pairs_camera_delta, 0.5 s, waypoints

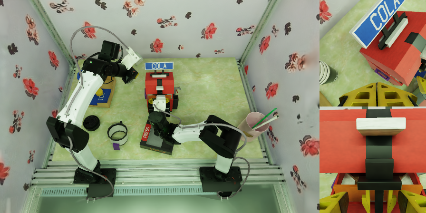R -5 -34 948, -4 -79 61, 100 -4 1, 52. L -111 -153 869, 53 -4 85, 63 69 -36, 0. Camera 985, -1 -49 -87

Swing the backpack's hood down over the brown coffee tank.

R: position x=+8 y=+43 z=-15 rotation rx=-3.0 ry=+0.6 rz=-0.1 grip=+1 | L: position x=+51 y=-2 z=+20 rotation rx=+0.1 ry=-1.2 rz=-1.4
